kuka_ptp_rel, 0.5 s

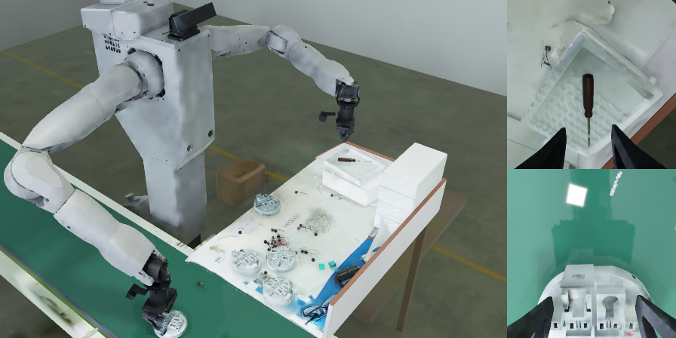R joints -48 -82 93 99 93 46 9, 368 -504 18, 0 0 -100, -25 97 0, 66. L joints 32 77 -43 -103 -21 -41 80, 492 464 231, -1 1 -100, -44 90 1, 37. Camera 1230 -1276 1348, -46 68 -56, 83 56 0

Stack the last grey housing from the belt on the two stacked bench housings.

R: PTP_REL {A1 0.00, A2 -0.17, A3 -0.05, A4 -0.05, A5 0.17, A6 0.03, A7 -0.35}
R: GRIP(33.2)
L: GRIP(37.6)
